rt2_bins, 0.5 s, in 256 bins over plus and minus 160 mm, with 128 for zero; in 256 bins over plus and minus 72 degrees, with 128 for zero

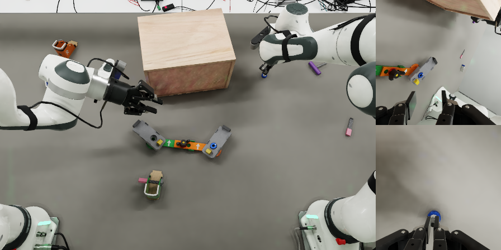R 622 -384 37, 0 0 -100, 70 -71 0, 9. L 364 76 214, -12 -86 -50, 34 -51 79, 42. Camera -60 -3 1028, 40 -3 -92, -3 -100 2

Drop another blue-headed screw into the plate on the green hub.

0 104 164 153 146 128 128 254 126 128 123 103 112 130 135
